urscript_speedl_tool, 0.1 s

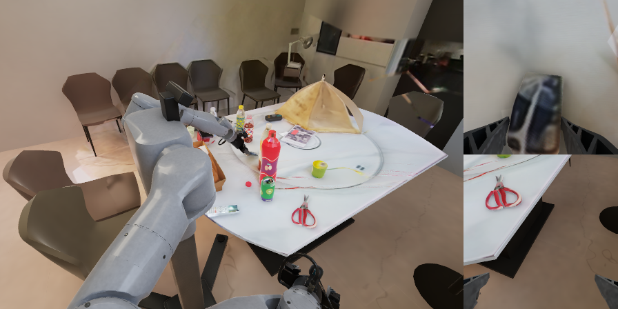R 224 626 318, 47 60 65, 80 3 -60, 82. L 101 769 1140, 62 77 16, 25 0 -97, 40. Camera 795, 0 57 82, 100 0 0

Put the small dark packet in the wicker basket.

speedl(in_tool([0.000, 0.000, 0.000, 0.00, 0.00, 0.00]), a=5) # right
rq_move(2) # right
speedl(in_tool([-0.042, -0.026, -0.058, 0.00, -0.08, 0.04]), a=5) # left
rq_move(148) # left
